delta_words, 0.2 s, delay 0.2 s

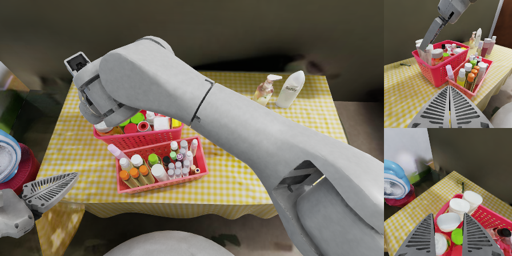R -259 509 355, -42 78 47, 74 0 67, 69. L -307 554 164, 53 53 66, 78 0 -62, 0. Base. Camera 716, -1 88 48, 100 1 0

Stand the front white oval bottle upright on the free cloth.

R down 14 near 1 open 1 L right 0
